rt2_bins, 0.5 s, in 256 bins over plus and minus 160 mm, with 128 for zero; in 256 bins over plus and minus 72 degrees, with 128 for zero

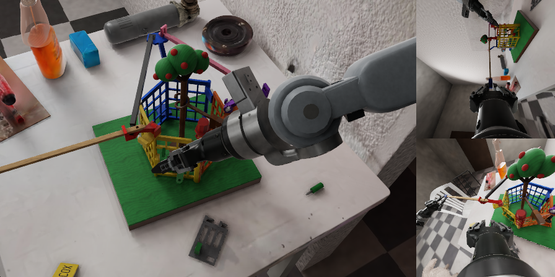R 438 68 206, 38 56 -74, 39 -82 -42, 19. L 485 401 248, 81 -58 1, 1 -1 -100, 14. Camera 66 184 845, 51 -28 -81, -38 -92 8

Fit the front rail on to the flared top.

0 128 128 128 128 128 128 207 128 108 129 128 128 128 255
